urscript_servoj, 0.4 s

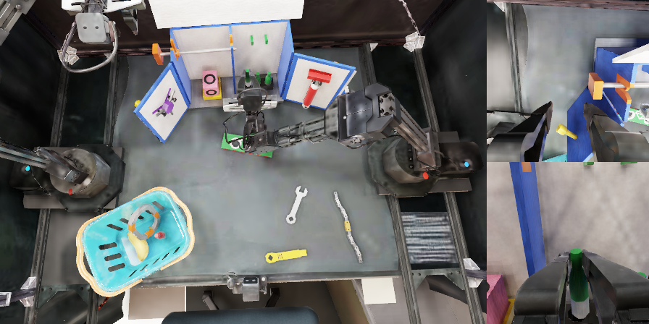R joints -6 44 5 79 -90 -41, 264 -14 118, 99 4 12, 4 -100 0, 9. L joints 55 -4 -8 0 101 140, 275 264 293, 0 -1 -100, 4 -100 1, 32. Camera -182 14 814, 25 -1 -97, -5 -100 -1
servoj([-0.1045, 0.7686, 0.0883, 1.3822, -1.5790, -0.7152]) # right
rq_move(221) # right
servoj([0.9588, -0.0693, -0.1342, -0.0009, 1.7611, 2.4407]) # left
rq_move(126) # left

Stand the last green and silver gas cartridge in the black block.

servoj([-0.1295, 0.7876, 0.0730, 1.3642, -1.5670, -0.7061]) # right
rq_move(255) # right
